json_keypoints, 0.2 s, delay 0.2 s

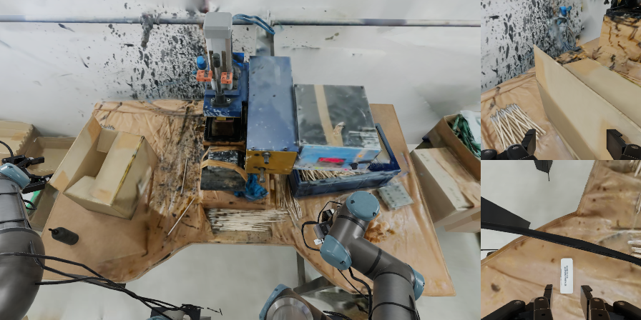R 320 -279 64, 0 0 -100, 94 33 0, 36. L 467 670 228, 63 -50 -59, -65 -75 -6, 80. Camera 77 16 996, 50 2 -87, 4 -100 0
{"right": {"points": [320.2, -278.6, 184.1, 294.0, -288.1, 64.1, 346.4, -269.6, 64.1]}, "left": {"points": [390.6, 730.1, 298.3, 433.9, 631.9, 224.9, 499.4, 707.5, 230.7]}}

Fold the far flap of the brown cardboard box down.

{"right": {"points": [320.2, -278.5, 184.1, 293.7, -288.2, 64.2, 346.7, -269.4, 64.1]}, "left": {"points": [380.6, 650.9, 255.6, 429.1, 558.6, 178.1, 493.6, 633.1, 194.0]}}
